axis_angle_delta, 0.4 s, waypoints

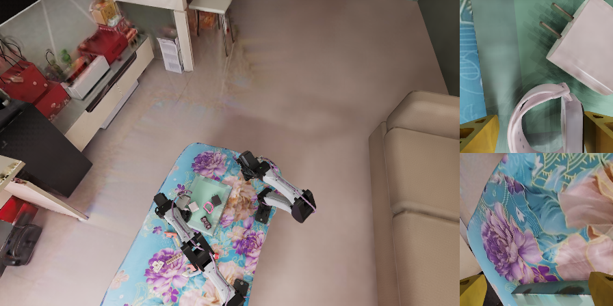R 187 -368 132, 46 -37 -80, -65 48 -59, 74. L 406 -34 51, -7 -33 -94, -100 6 5, 61. Camera 32 241 1269, 19 -50 -84, -94 -35 0

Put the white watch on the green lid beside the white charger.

right position: 0.0 0.0 0.0; gripper: 7.4
left position: -1.4 5.1 9.3; rotation: 0.00 -0.22 0.97 11.3; gripper: 6.2
